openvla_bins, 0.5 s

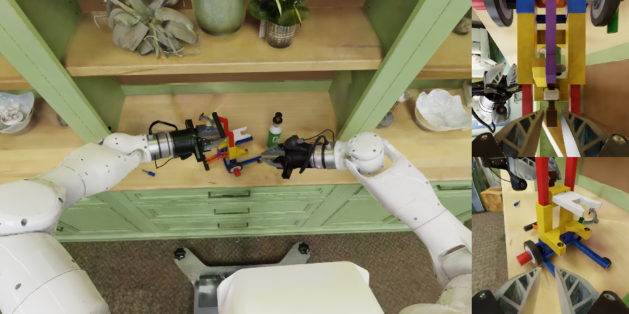R 95 2 825, -83 1 56, 31 -82 47, 18. L -42 -70 790, 93 -19 33, -33 -82 47, 17. Camera 809, 0 -50 -87

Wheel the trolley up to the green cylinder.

128 128 128 128 128 128 53 115 131 124 128 128 128 48
